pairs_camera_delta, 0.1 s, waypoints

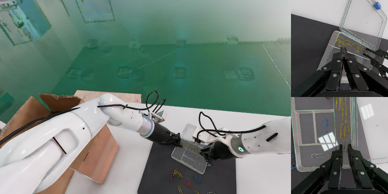R 256 246 663, -11 42 90, 55 -72 41, 10. L 160 219 683, 67 45 59, 74 -40 -53, 0. Camera 713, -12 -64 -76

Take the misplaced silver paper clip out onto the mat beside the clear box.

R: position x=+0 y=+0 z=+1 rotation rx=+0.2 ry=-0.1 rz=-0.4 grip=-2 | L: position x=-3 y=+4 z=+2 rotation rx=+0.2 ry=-0.6 rz=+0.5
